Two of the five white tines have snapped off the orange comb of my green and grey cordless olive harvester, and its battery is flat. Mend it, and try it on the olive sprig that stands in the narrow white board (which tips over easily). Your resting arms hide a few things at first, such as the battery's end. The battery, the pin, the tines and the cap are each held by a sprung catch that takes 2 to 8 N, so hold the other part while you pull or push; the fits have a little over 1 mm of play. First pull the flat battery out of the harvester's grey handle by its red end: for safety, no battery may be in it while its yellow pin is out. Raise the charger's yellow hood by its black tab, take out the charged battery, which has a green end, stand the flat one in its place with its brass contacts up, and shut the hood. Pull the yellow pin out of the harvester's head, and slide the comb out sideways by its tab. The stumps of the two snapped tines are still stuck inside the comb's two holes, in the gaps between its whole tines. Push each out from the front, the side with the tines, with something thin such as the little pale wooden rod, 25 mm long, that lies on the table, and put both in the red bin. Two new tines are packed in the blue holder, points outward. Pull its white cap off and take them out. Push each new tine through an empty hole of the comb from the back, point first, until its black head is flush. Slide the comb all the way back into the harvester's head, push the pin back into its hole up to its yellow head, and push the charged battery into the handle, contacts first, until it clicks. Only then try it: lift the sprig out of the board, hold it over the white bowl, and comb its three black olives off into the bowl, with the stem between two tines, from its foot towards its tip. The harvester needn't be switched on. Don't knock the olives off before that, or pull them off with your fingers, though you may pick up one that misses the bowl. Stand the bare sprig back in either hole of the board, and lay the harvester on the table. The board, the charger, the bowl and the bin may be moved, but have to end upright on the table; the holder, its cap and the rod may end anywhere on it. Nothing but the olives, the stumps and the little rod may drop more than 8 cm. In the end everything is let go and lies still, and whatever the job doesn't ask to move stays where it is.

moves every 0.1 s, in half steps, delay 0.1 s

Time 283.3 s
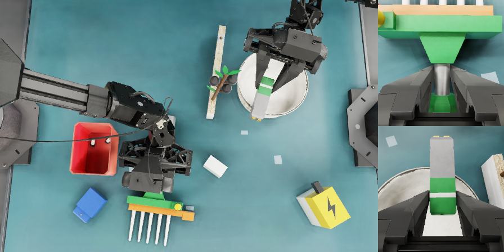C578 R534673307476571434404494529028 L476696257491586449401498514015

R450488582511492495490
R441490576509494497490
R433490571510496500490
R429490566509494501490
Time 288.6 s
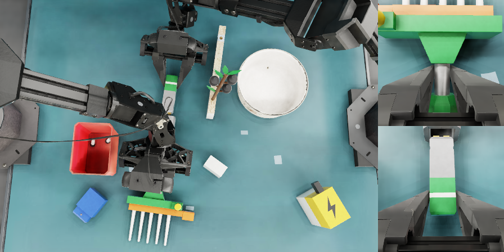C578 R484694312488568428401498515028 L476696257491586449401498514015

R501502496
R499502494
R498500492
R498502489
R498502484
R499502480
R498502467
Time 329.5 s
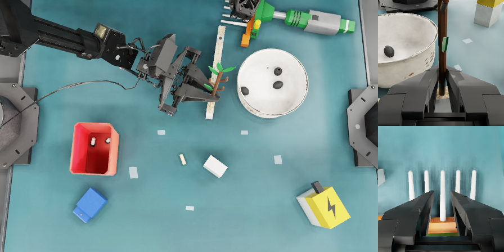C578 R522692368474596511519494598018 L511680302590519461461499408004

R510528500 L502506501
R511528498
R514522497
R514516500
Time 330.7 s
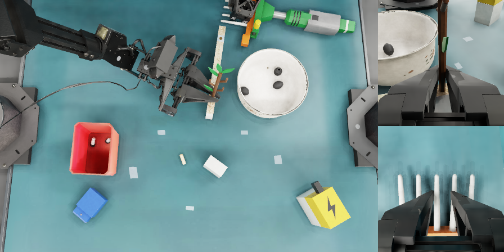C578 R523696370475596510519495598018 L512681302590519461461499408004

R507500507
R508500506
R507500507
R507500507
R507502504
R503502502
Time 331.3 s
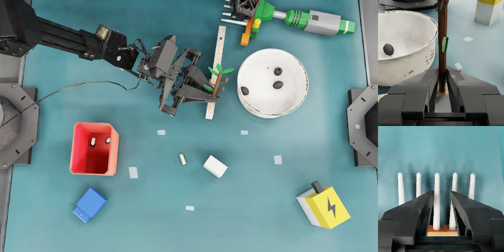C578 R524696371475596510519495598018 L512681302590519461461499408004

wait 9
R506500494
R513498492
R521498490
R527494489
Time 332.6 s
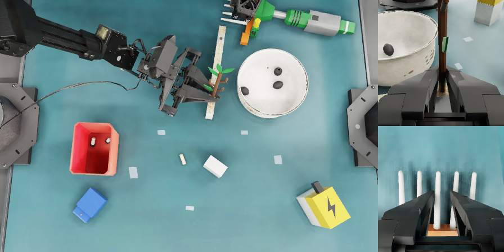C578 R526697370475596510519495598018 L512681302590519461461499408004

R530494491
R526494491
R523494491
R518496498
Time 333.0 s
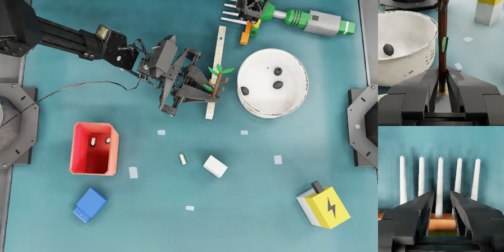C578 R529697370475596510519495598018 L512681302590519461461499408004

R512496503
R510496507
R509496511
R507496507
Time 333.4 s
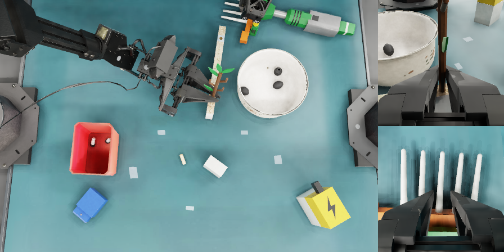C578 R530697370475596510519495598018 L512681302590519461461499408004

R504496505
R502496501
hold
hold
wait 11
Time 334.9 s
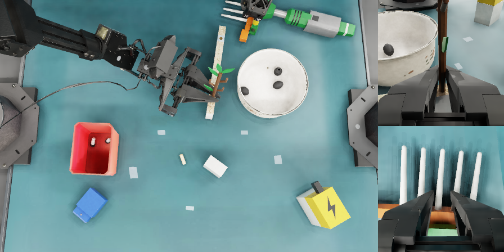C578 R531696371475596510519495598018 L512681302590519461461499408004

R497496498 L500500500500500500533
R493494496 L500500500500500500533
R492472494 L500500500502500501524
R491450496 L500500500500500500505
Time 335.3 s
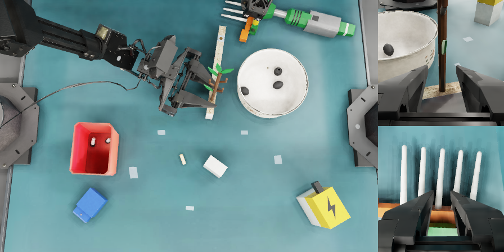C578 R531695371475596510520495598018 L512681302590519461461499408036

R504436493500502507528 L473494511
R522436488501502513528 L445490521
R521460490500502510517 L451490520
R543486486499506512500 L452486521
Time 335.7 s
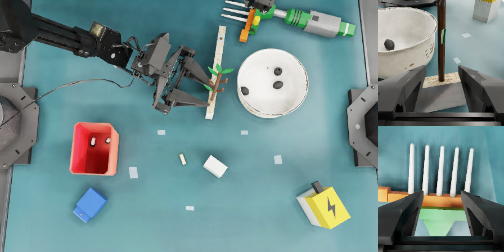C578 R533683371470595511521495598045 L506680305590519462461499408036

R558500479499506516500 L449488514
R563498482501506520500 L449488511
R544502489500506514500 L463492511
R533506486498506511500 L481494504
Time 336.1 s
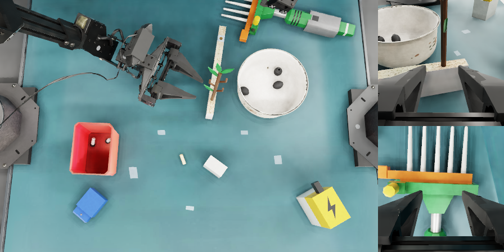C578 R542681369460591514525495597045 L499679308590519462461499408036

R530508481496504509500 L491496496
R531508482496504509500 L493498496
R529508489497504508500 L493496496
R523510487498504506500 L493496496
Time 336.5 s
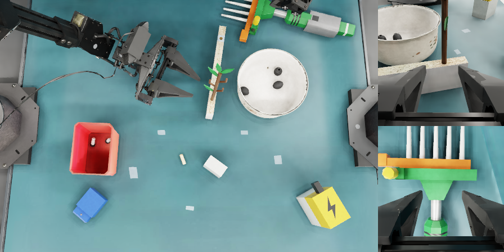C578 R547680368455588515526496596045 L499679308590519461461499408036

R519512486497502505500 L495498497
R517512485495502504500
R518512488495502504500
R518512488495502504500
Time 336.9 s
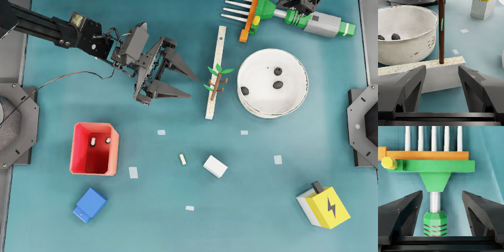C578 R550680367452586517527497596045 L498678307590518461460499408036

R513514487
R508514488
R503516488
R502516489
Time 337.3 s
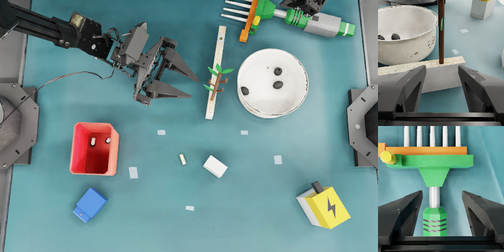C578 R551679367451585517528497596045 L498678307590518461460499408036

R502516489
R502514489
R501514491
R500512493
R501508496
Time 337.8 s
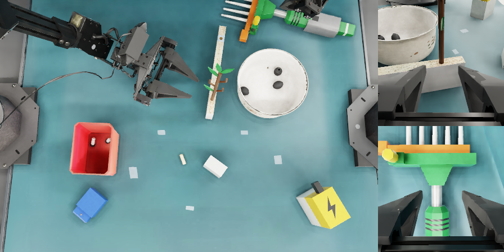C578 R552681366451586516528498596045 L498678307590518461460499408036

R499506497
hold
hold
hold
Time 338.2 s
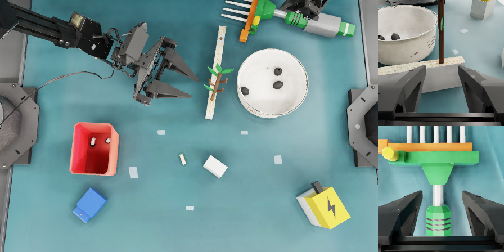C578 R552681366451586515528499596045 L498678307590518461460499408036

hold
hold
hold
hold
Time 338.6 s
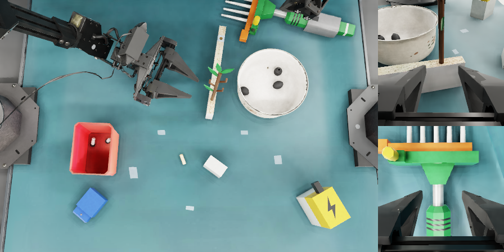C578 R552681366451586515528499596045 L498678307590518461460499408036

hold
hold
hold
hold
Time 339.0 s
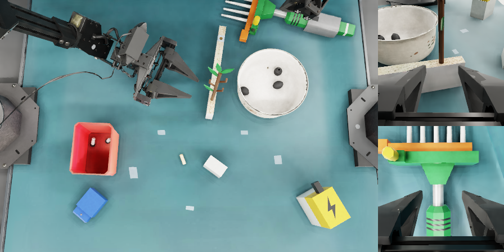C578 R552681366451586515528499596045 L498678307590518461460499408036

hold
hold
hold
hold
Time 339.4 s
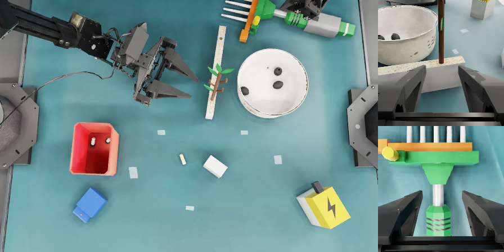C578 R552681366451586515528499596045 L498678307590518461460499408036

done
